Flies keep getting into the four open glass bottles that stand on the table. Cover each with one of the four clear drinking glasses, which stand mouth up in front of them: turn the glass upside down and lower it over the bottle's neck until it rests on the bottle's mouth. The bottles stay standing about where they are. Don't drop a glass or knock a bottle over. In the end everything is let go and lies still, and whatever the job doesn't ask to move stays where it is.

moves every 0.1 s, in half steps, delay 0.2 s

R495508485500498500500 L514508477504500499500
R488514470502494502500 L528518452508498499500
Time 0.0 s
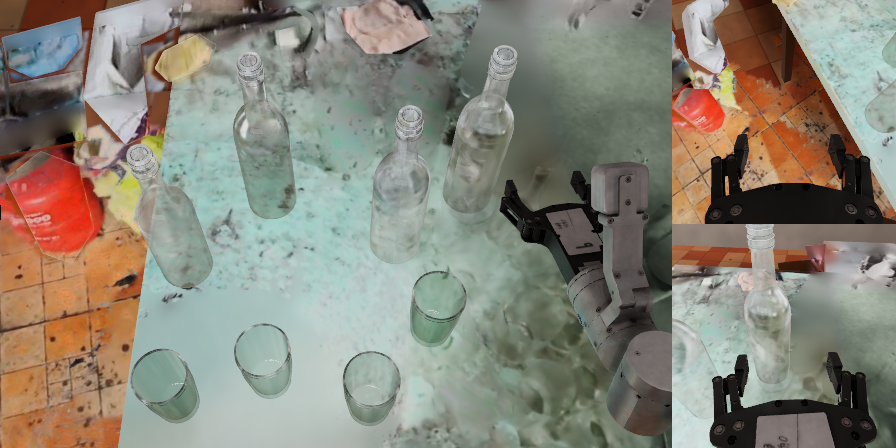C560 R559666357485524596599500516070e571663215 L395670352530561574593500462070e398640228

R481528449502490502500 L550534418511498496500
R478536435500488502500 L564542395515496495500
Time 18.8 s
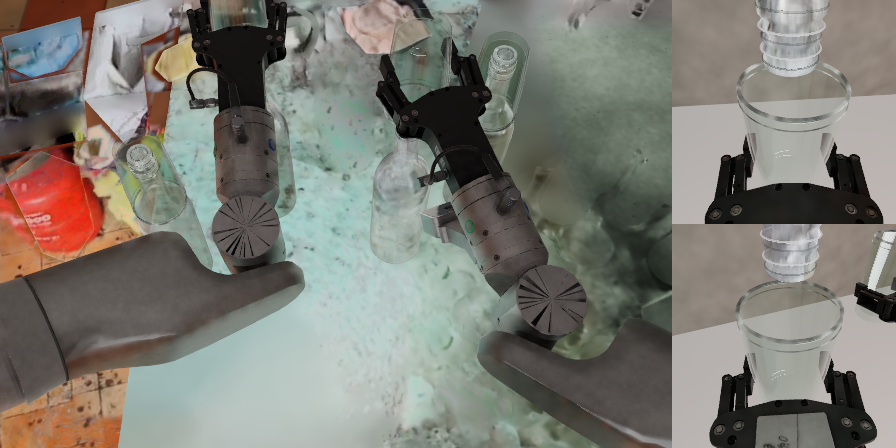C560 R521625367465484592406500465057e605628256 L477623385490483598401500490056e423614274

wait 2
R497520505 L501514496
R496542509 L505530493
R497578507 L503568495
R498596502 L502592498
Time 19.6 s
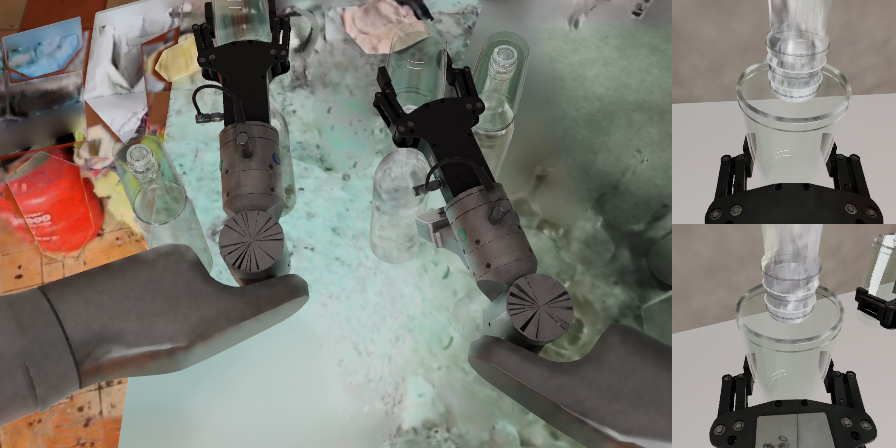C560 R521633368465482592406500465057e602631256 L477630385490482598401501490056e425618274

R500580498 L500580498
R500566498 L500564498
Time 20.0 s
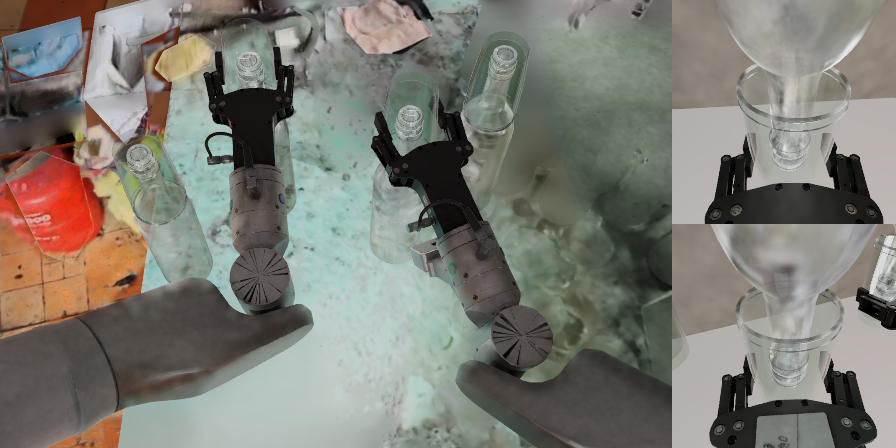C560 R521649368465482592406500465057e598636255 L477646385490482598401500489056e430625272

R498518500 L500520498
R500508502 L500512498
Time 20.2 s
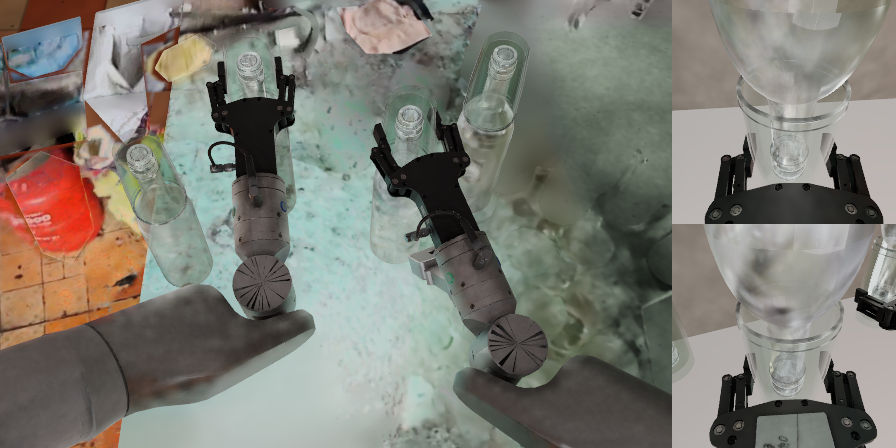C560 R520654368465483592407500464057e597636256 L477650385490482598401500489056e432627271

R500504502 L502506498
R500504500 L502506498
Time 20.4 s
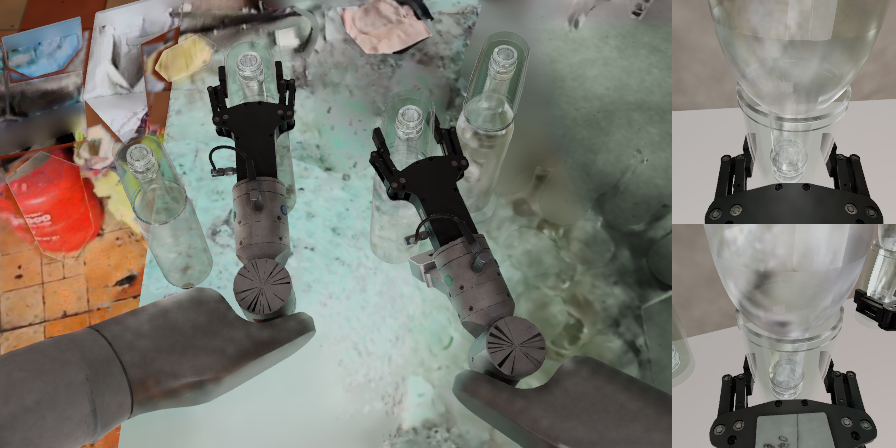C560 R520654368465483592407500464057e596636256 L477651385490482598401500489056e432628271

L502506500
R500504500 L500506500
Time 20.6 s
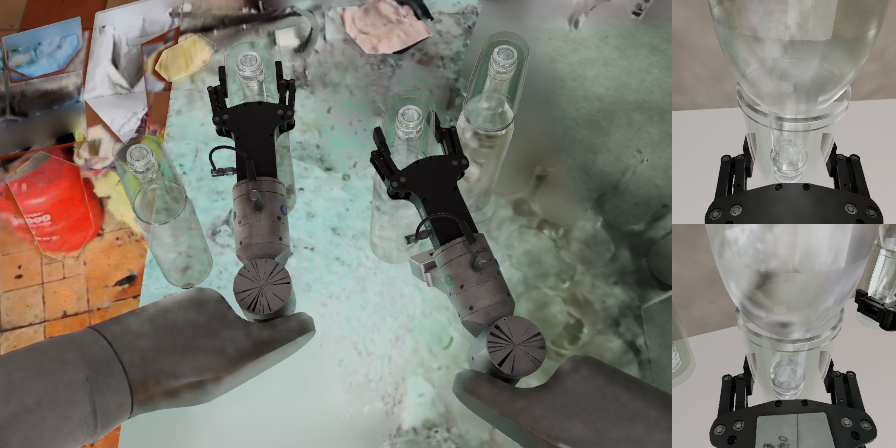C560 R520654368465483592406500465057e596636256 L477651385490482598401500489056e433628271

L500504500
hold
hold
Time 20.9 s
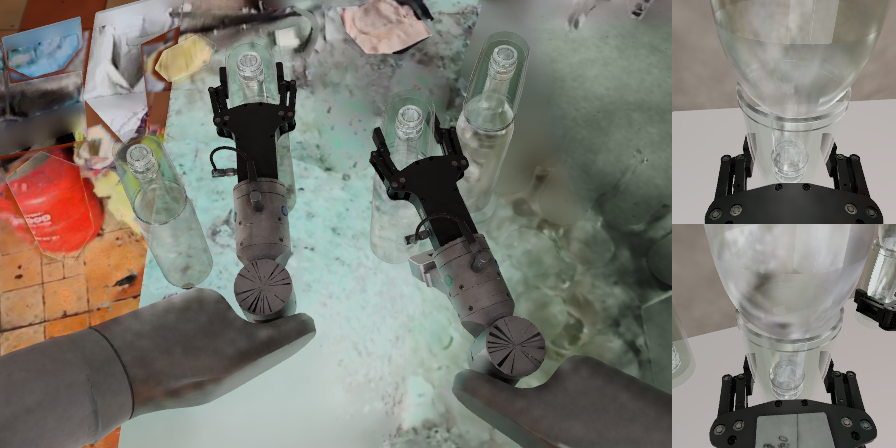C560 R520655368465483592406500465057e596636256 L477651385490483598401500490056e433628271

hold
R500502500500500500514 L500500500498500500515
R500500500500500500513 L500500500500500500515
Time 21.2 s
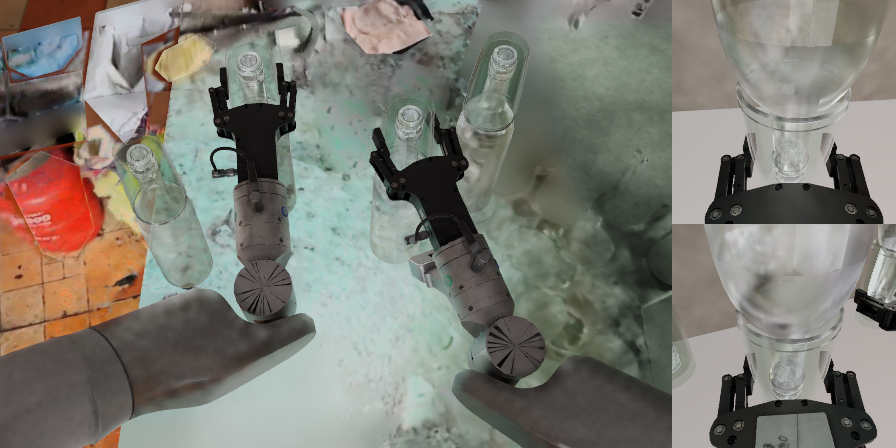C560 R520655368465483592406500465057e596636256 L477651385490483598401500490056e433628271

R500500500500500500512 L500498500500500500513
hold
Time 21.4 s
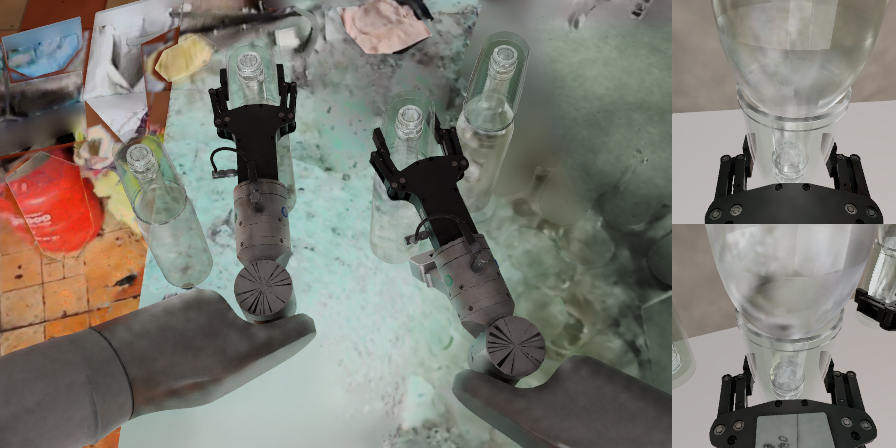C560 R520655368465483592406500465061e596636256 L478652385490483598401500490061e433628271

hold
hold
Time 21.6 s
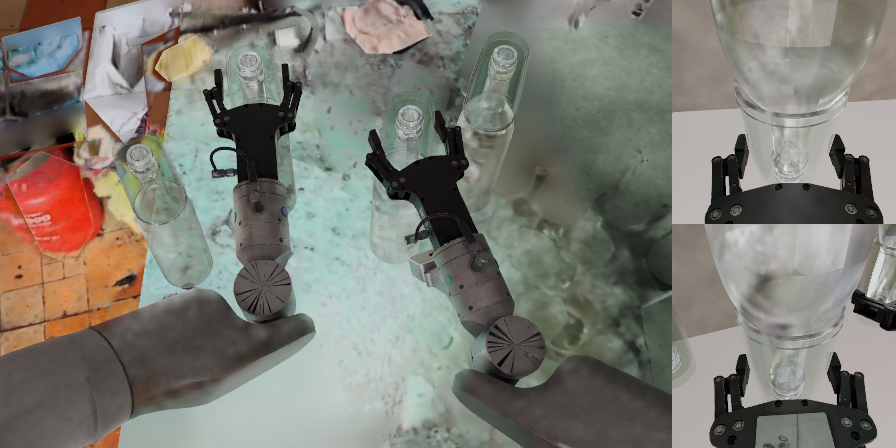C560 R520655368465483592406500465069e596636256 L477652385490483598401500490069e433628271

hold
R504502487 L500500488
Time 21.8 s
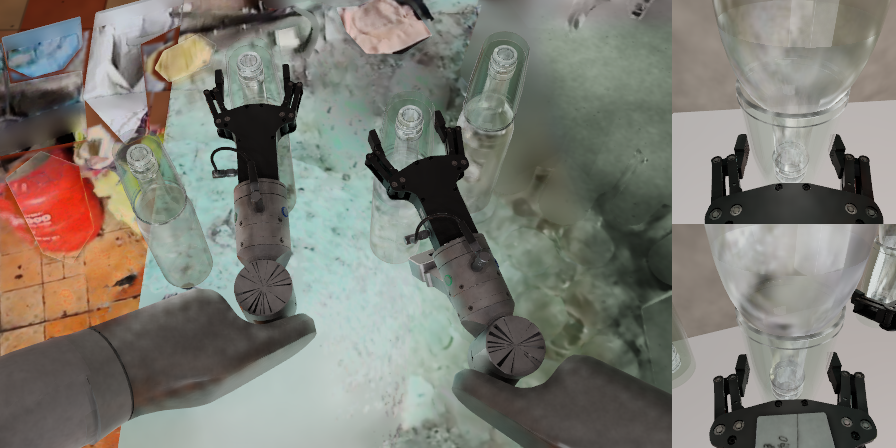C560 R520655368465483592406500465069e596636256 L478652385490483598401500490069e432628271

R508500476 L500500476
R518504462 L503502461
R522504451 L507504448
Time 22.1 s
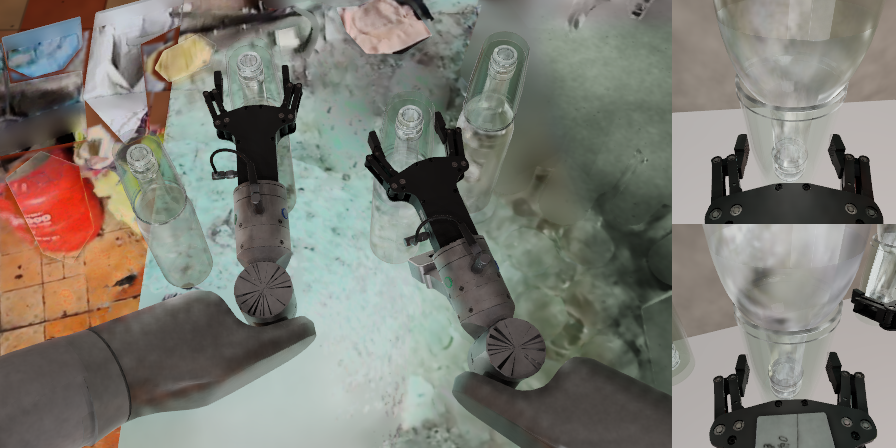C560 R521654366465483592406500465069e598636255 L477651382490483598401500489069e431628271

R524506439 L509506435
R526504430e546478471 L509506427
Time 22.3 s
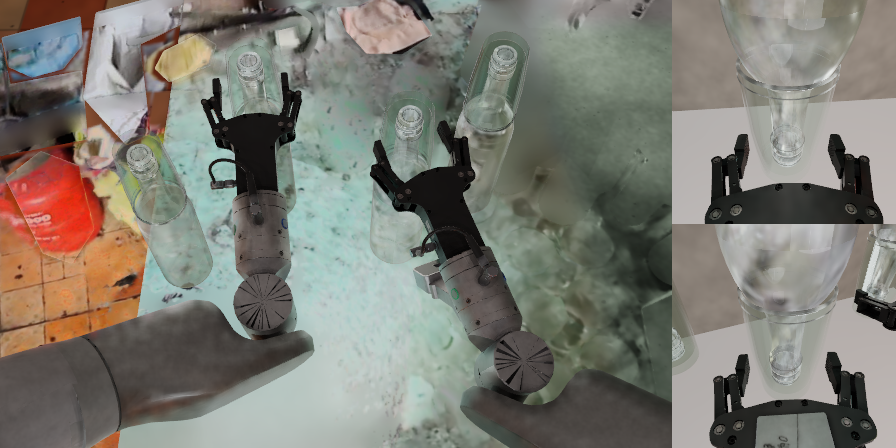C560 R522654363465483592406500465069e600635253 L478651379489483598401500489069e429628270

R522506441e539478479 L507508440e473524472
R515504457 L508508454e479526473
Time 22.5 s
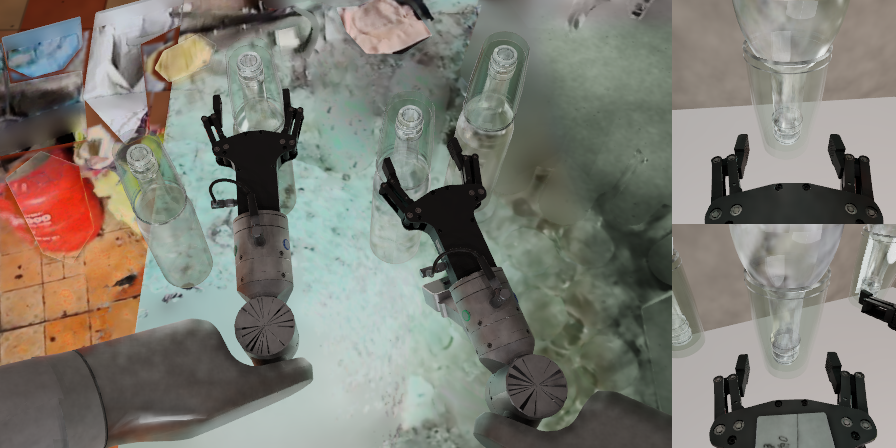C560 R525654357465483592406500465069e604634250 L478650372489482598401500489069e426628268

R508500478 L500508476
R504504491 L499504492
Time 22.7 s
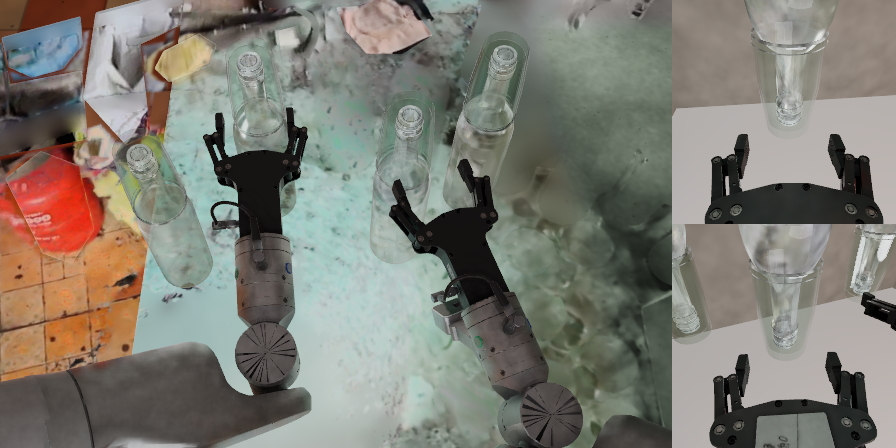C560 R527655351465483592406500465069e608632248 L480651367490482598401499490069e423630266

hold
hold
